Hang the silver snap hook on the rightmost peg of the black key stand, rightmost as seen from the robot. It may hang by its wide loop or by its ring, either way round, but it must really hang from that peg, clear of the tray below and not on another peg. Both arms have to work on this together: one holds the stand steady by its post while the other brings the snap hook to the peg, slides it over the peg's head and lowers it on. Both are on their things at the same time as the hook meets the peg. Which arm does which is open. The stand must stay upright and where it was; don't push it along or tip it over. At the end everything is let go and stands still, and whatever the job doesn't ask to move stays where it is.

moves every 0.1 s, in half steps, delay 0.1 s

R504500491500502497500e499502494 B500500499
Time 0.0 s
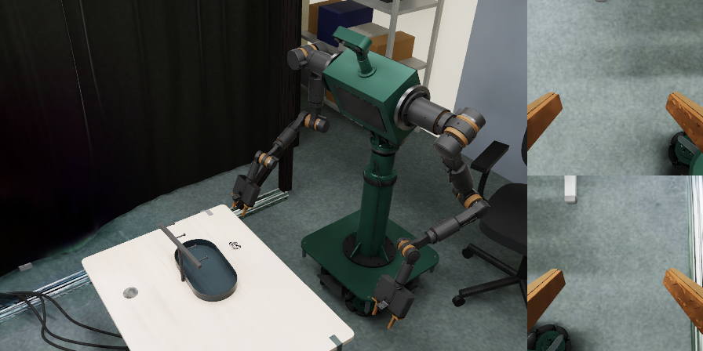C535 R470895745466591476444501583072e552809810 L611899587468592476444502583072e696805642 E500544

R519496454496506492500e496506475 L505502504
R532490415492510487500e491508451 L505502504
R545480380491514481500e487510429
R557466353492518477500e481508407
R566448333493518475500e478504390
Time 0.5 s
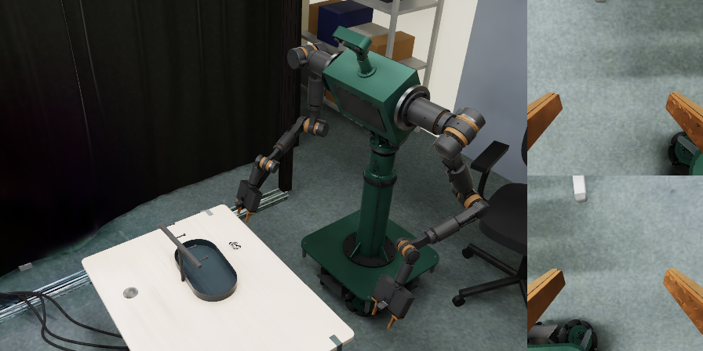C535 R478893728475594477453509588072e550810799 L610899587468592476444502583072e696805642 E500544

R574428326496518478500e476494379
R577406326500518480500e477484372
R578386334502518484500e477472368
R576368350504518491500e480462370
R574358371508518496500e483452374
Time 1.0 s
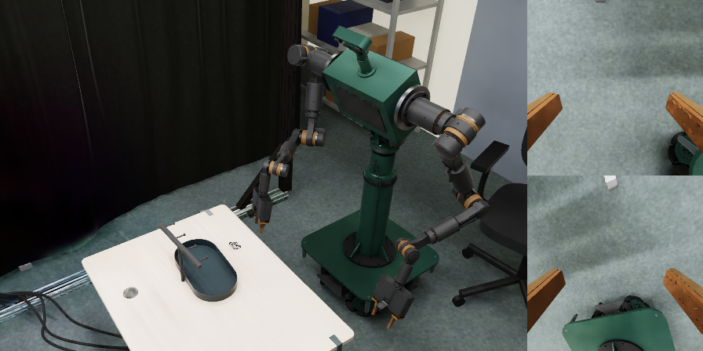C535 R497870687489598484474513596072e543806767 L610899587468592476444502583072e696805642 E500544

R567354390508518503500e488444383
R559356412507516510500e495440395
R554364435506516512500e500440408
R547376452505516514500e504444426
R537396465502512514500e506452440
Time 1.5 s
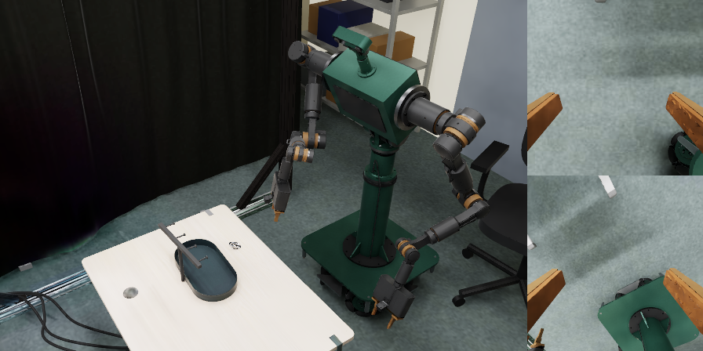C535 R513833666480598498492501600072e540792739 L610899587468592476444502583072e696805642 E500544

R529424477500508510500e507464460
R520456482498506506500e505478476
R511482488e504492491
R507496493
R506498495
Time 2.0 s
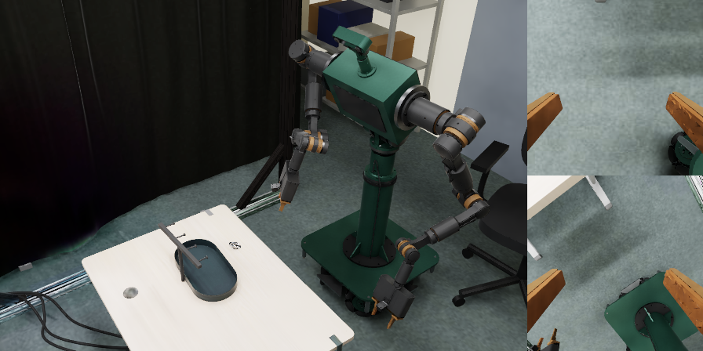C535 R517820662473596501499499600072e541785731 L610899587468592476444502583072e696805642 E500544

R506498495
R507498493
R507498493
R504500495
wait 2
L477488494498504506500e498502489
L411454483492514521500e495506462
L340408478486528539500e487510429
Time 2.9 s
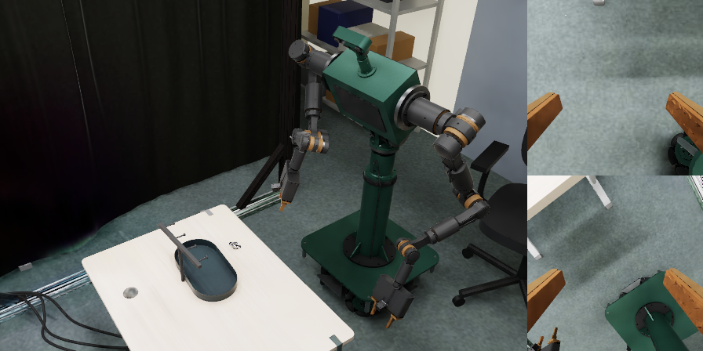C535 R517820662473596501499499600072e541785730 L606897586464590475446501584072e695805639 E500544

L291360492483540554500e480510399
L277320521483550561500e473504377
L294294558484556563500e467494365
L334286592489558563500e467484362
L385298617493560557500e468472368
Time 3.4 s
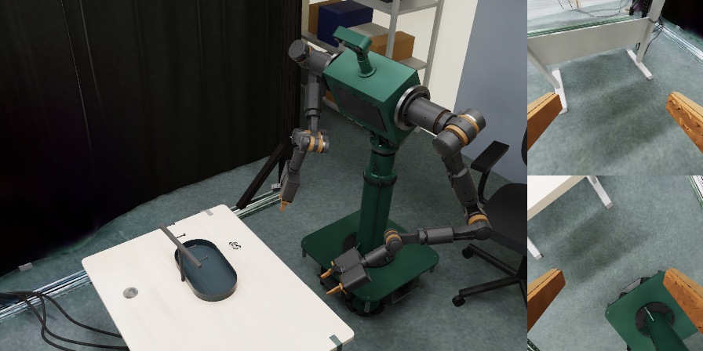C535 R518820662473596500499499600072e541785730 L552851594415552493489495599072e690805611 E500544

L436326622496556546500e470464382
L474360607499546536500e474462402
L498402580500534524500e481466427
L504444545501520513500e489478457
L501482516500508503500e496492485
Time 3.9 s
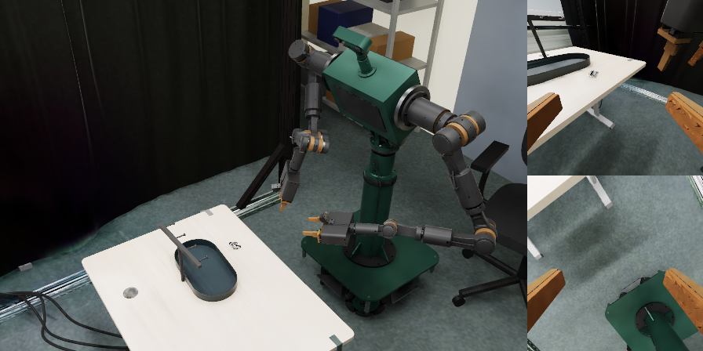C535 R518820662473596500499499600072e541785730 L539812622407518532533500595072e683797585 E500544

hold
hold
hold
hold
hold
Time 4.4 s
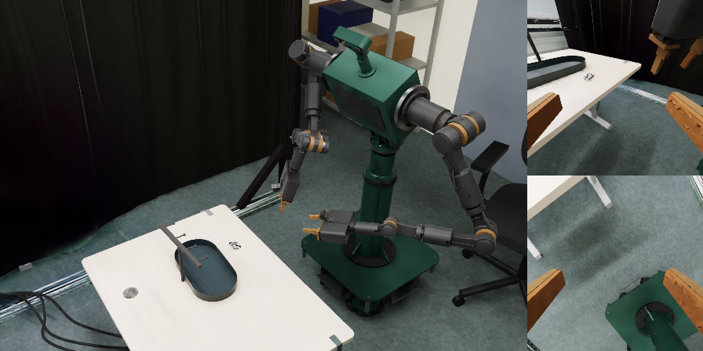C535 R518820662473596500499499600072e541785730 L539811623408518534535500594072e682797583 E500544

B505499501
B510499502
B515498503
B518498503
B519497503
B519496503
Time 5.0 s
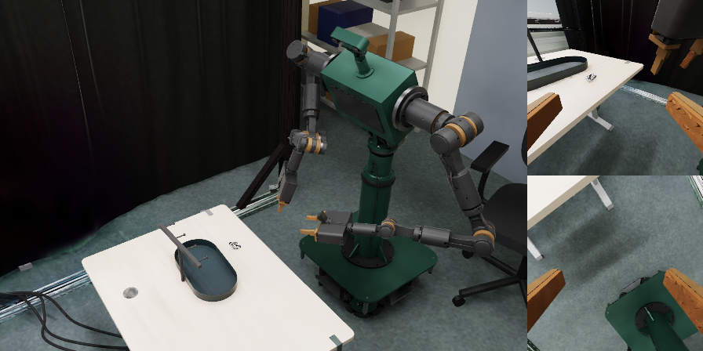C535 R515820660473596500499499600072e539785728 L537811621408518534535500594072e680797581 E500544

B518496503
B518496504
B518496504
B518496504
B519496504
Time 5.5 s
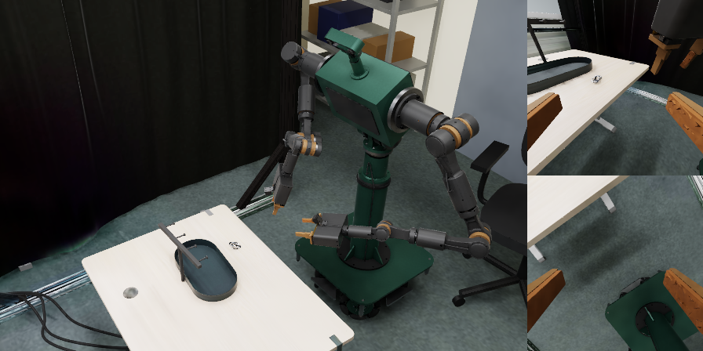C535 R510820656473596500498499600072e533785725 L532811617407518533534500594072e676797579 E500544

B519496504
B519496504
B519496504
B518496503
B518497503
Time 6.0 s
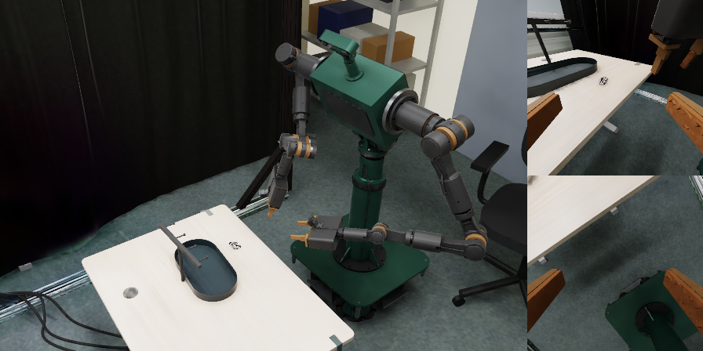C535 R505820652473596500497499600072e528785721 L528811613407518532533500594072e672797577 E500544

B518497504
B518497504
B519496504
B519496504
B519496504
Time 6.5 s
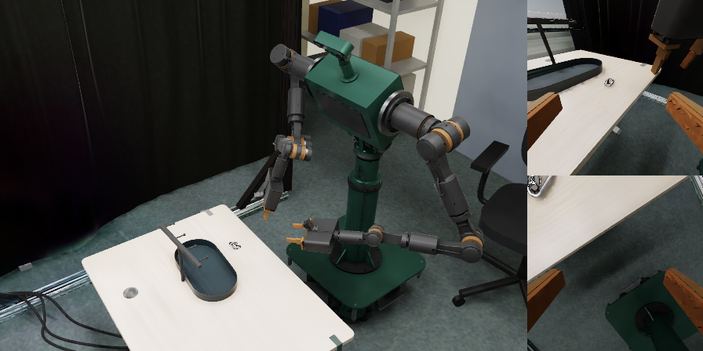C535 R501820648473596500496499600072e523785717 L524811610407518532532500595072e668797574 E500544

B519496503
B518496503
B518496504
B518496504
B518496504
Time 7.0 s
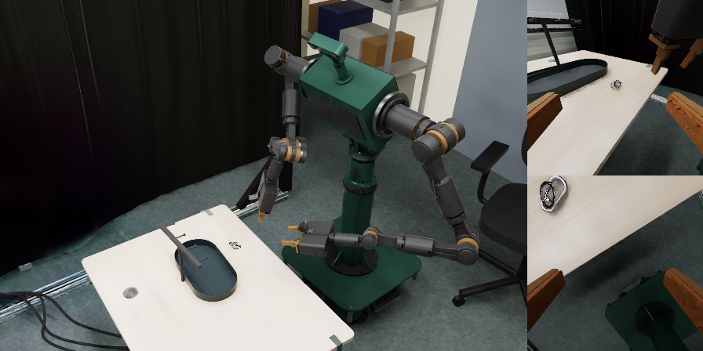C535 R496820644473596499495499600072e517785713 L519811606407518531531500595072e664797571 E500544

B519496504
B519496504
B519496503
B519496503
B518496504
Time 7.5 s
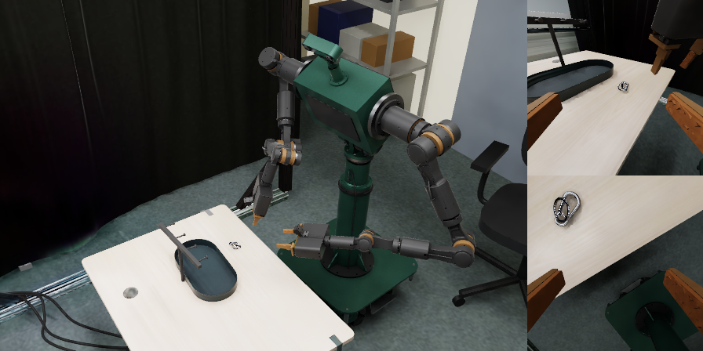C535 R492820640473596499494499600072e512785709 L515811602406518530530500595072e660797569 E500544

B518496504
B518496504
B518496504
B519496504
B519496504
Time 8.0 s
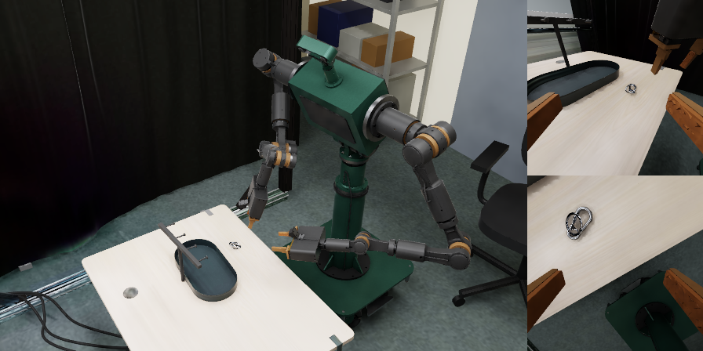C535 R487820636473596499493499600072e507785706 L511811598406518529529500596072e656797566 E500544

B519496504
B519496503
B518496503
B518496504
B518497504
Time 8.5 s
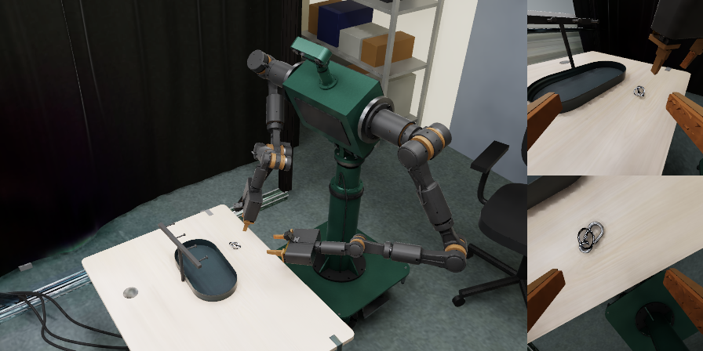C535 R483820632473596499492499600072e502785702 L507811594406518528529500596072e652797564 E500544

B518497504
B519497504
B519496504
B519496503
B518496504
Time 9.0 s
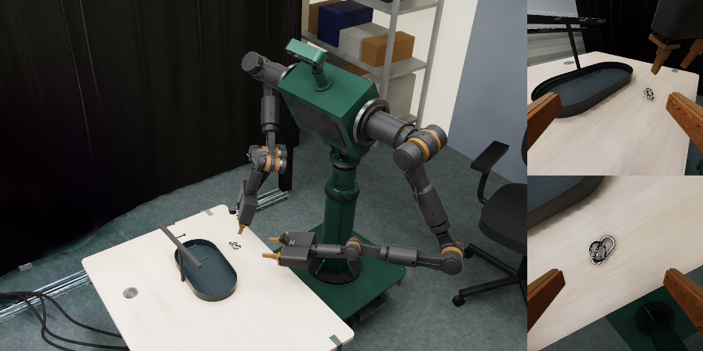C535 R478820627473596498492499600072e497785697 L503811590405518527528500596072e648797561 E500544

B518496504
B518496504
B513497503
B509497501
hold
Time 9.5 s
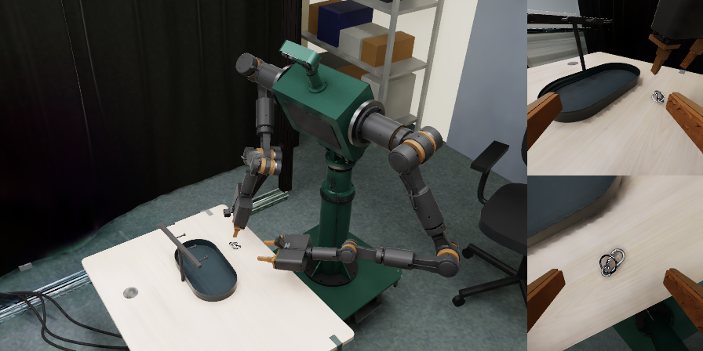C535 R474820623473596498491499600072e492785694 L499811586405518527527500596072e645797559 E500544

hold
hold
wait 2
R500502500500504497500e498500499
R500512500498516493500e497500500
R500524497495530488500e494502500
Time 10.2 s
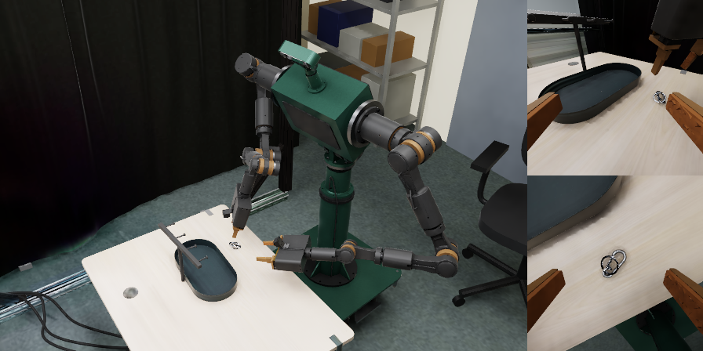C535 R474820623475597499494500600072e491785693 L498811586405518527527500596072e644797558 E500544

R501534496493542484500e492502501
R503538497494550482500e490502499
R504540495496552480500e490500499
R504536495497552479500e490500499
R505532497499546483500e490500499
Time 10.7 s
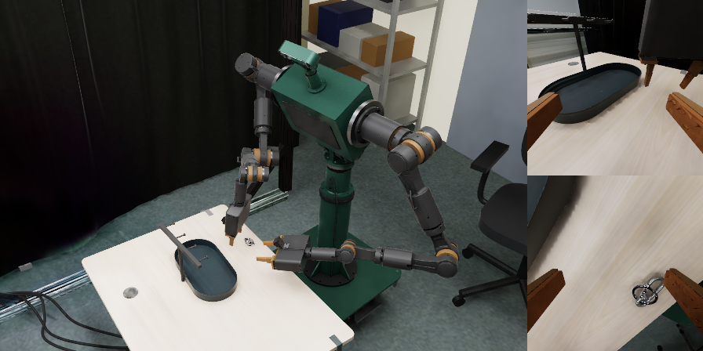C535 R476829621491600500538503593072e490785693 L498811586405518527527500596072e644797558 E500544

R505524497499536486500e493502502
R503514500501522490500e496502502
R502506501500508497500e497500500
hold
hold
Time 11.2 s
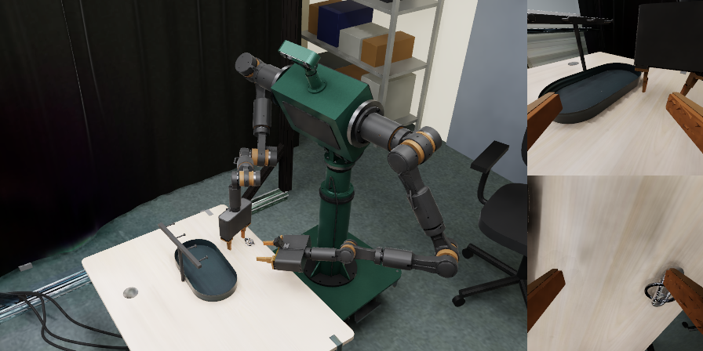C535 R476834621499600501558500582072e488786694 L498811586405518527527500596072e644797558 E500544

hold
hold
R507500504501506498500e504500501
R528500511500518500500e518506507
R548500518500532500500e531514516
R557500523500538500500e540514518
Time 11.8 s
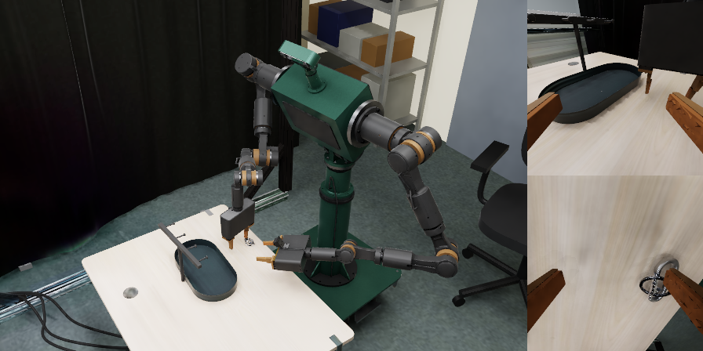C535 R480834622499600500567500575072e490787695 L498811586405518527527500596072e644797558 E500544

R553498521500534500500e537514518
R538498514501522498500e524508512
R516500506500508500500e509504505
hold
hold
